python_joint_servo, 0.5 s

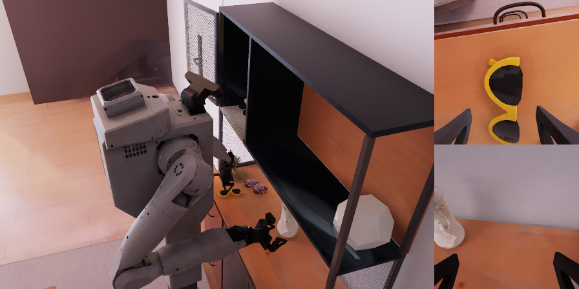R joints 44 -3 -3 133 -4 -20 1, 366 -238 303, 93 2 -36, 2 -100 0, 89. L joints 46 63 -93 -90 -82 -45 24, 417 373 64, -2 0 -100, 25 97 0, 62. Torso joints -65. Base. Head 17 58. Camera -325 -1144 1521, 34 75 -56, 91 -41 0
right.servo_j([0.765, -0.059, -0.045, 2.314, -0.069, -0.352, 0.011])
right.gripper.move(0.089)
left.servo_j([0.795, 1.095, -1.620, -1.569, -1.427, -0.778, 0.423])
left.gripper.move(0.062)
torso.move(-0.065)
base.move(0.000, 0.000, 0.000)
head.move(0.303, 1.004)

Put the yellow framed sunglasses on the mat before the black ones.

left.servo_j([0.762, 1.028, -1.642, -1.463, -1.476, -0.736, 0.361])
left.gripper.move(0.063)
base.move(0.000, 0.000, 0.001)
